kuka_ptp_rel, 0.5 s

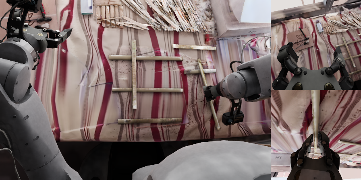R joints 24 -82 -80 -108 -107 -14 2, 293 -206 12, 3 0 -100, -23 97 0, 16. L joints 84 -85 -117 -117 62 -34 -70, 451 348 217, 77 -21 -60, -25 -97 1, 121. Camera 152 204 852, 18 -15 -97, -2 -99 15

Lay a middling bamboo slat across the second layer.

R: PTP_REL {A1 8.65, A2 0.74, A3 0.19, A4 -6.48, A5 0.58, A6 -0.44, A7 -2.37}
R: GRIP(0.0)
